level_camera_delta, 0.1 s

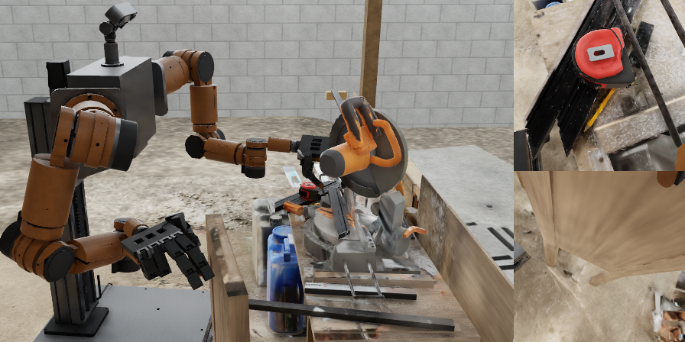R -151 736 1247, 54 84 -5, 10 -1 99, 150, tips -94 -46 167, -184 -207 115, -161 -231 111, -37 -90 43, -19 -109 35. L 267 778 2003, 10 99 -2, 92 -9 39, 71, tips -95 70 153, -117 142 154, -93 162 152, -36 90 43, -18 109 35. Camera 902, 0 34 94, 100 0 0

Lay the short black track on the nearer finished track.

Ri501500501r500500499 L503507499501500502499t500500500i500499500m500499500r500500500l500500499
